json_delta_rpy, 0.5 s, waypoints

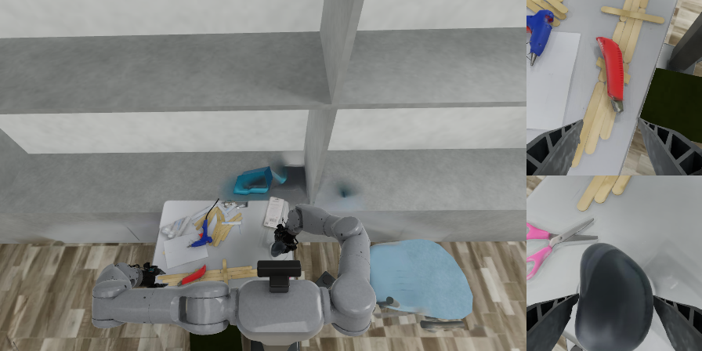R 369 -23 60, -22 37 -90, 87 50 0, 66. L 198 498 119, 20 -45 -87, -92 -40 0, 51. Camera -159 20 1510, 55 2 -84, 0 -100 -3

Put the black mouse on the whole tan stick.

{"right": {"position": {"x": -72.3, "y": 163.2, "z": 6.6}, "rotation": {"roll": 0.4, "pitch": 0.3, "yaw": -23.1}, "grip": 0.31}, "left": {"grip": 0.62}}
